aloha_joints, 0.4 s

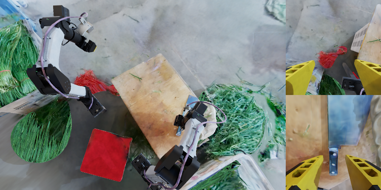R joints 11 108 72 -53 0 -18, 332 -217 27, 1 0 -100, 49 -87 1, 52. L joints 52 79 76 -69 17 40, 213 478 199, 41 6 -91, 17 -99 1, 94. Camera 105 -113 898, 19 21 -96, 75 -66 0
[0.915, 1.370, 1.318, -1.202, 0.295, 0.692, 0.99, 0.192, 1.893, 1.253, -0.920, 0.001, -0.323, 0.55]

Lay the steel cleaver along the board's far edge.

[0.915, 1.370, 1.318, -1.202, 0.295, 0.692, 1.00, 0.192, 1.907, 1.231, -0.905, 0.005, -0.323, 0.51]
